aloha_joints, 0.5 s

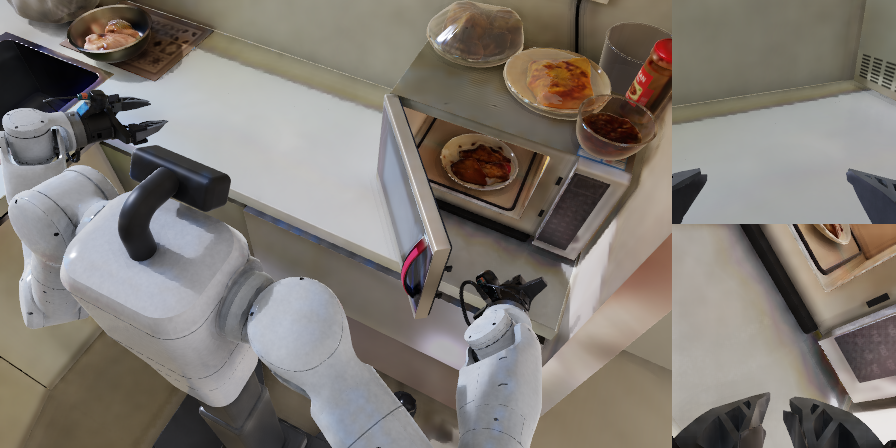R joints 9 26 -35 -119 18 8 5, 391 -445 77, 85 4 -53, 47 -54 70, 14. L joints 105 -69 -148 -118 -11 38 -73, 357 411 191, 89 -35 -28, -37 -93 -1, 79. Camera -205 -362 951, 52 28 -81, 47 -88 0
[1.841, -1.204, -2.584, -2.054, -0.193, 0.660, -1.274, 1.00, 0.149, 0.449, -0.606, -2.069, 0.323, 0.136, 0.093, 0.18]

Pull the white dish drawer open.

[1.841, -1.204, -2.584, -2.054, -0.193, 0.660, -1.274, 1.00, 0.170, 0.485, -0.622, -2.087, 0.342, 0.138, 0.090, 0.17]
